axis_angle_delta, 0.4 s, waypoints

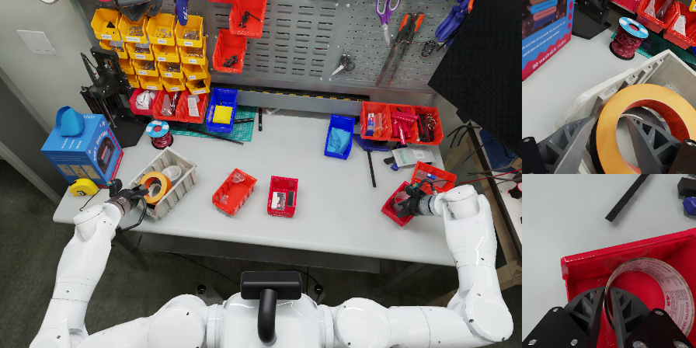R 449 -493 45, 44 24 -87, 49 -87 0, 5. L 478 459 103, 77 -3 -64, 23 -92 33, 32. Camera -100 27 1089, 55 -1 -84, 0 -100 1

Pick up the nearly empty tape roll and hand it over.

right position: 0.0 0.0 2.3; rotation: 0.02 -0.73 -0.68 0.1; gripper: 0.0
left position: -0.2 0.0 2.3; rotation: -0.71 0.62 0.34 0.1; gripper: 3.3
